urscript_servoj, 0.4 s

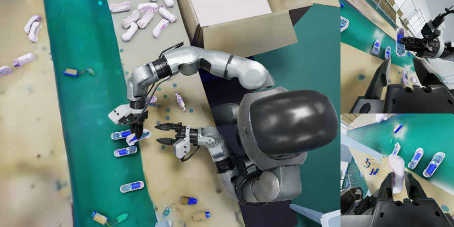R joints -83 -45 51 41 78 58 42, 364 -61 124, 21 76 -61, 49 -62 -61, 21. L joints -34 13 -68 -9 -50 -32 61, 289 -53 122, 96 -24 -17, -6 -72 69, 48. Camera 266 48 864, -3 -21 -98, -99 16 0
servoj([-1.4417, -0.7804, 0.8887, 0.7082, 1.3538, 1.0068, 0.7246]) # right
rq_move(189) # right
servoj([-0.6008, 0.2225, -1.1931, -0.1596, -0.8738, -0.5504, 1.0596]) # left
rq_move(104) # left

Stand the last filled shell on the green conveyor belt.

rq_move(255) # right
servoj([-0.6671, 0.2301, -1.1426, -0.1021, -1.0032, -0.5258, 0.9727]) # left
rq_move(101) # left
